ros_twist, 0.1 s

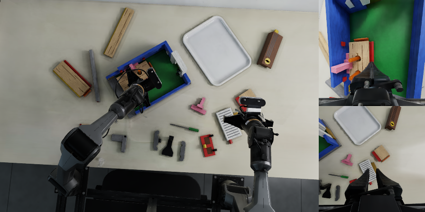R 280 -318 155, 40 -1 -92, -2 -100 0, 20. L 393 67 38, 41 -4 -91, -78 -53 -33, 0. Camera 127 -26 1315, 14 1 -99, 7 -100 0

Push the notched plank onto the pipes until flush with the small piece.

right_twist: {linear: {x: 0.000, y: 0.000, z: 0.000}, angular: {x: 0.00, y: 0.00, z: 0.00}}
right_gripper: {position: 0.020}
left_twist: {linear: {x: 0.004, y: 0.006, z: -0.004}, angular: {x: 0.00, y: 0.00, z: 0.00}}
left_gripper: {position: 0.000}
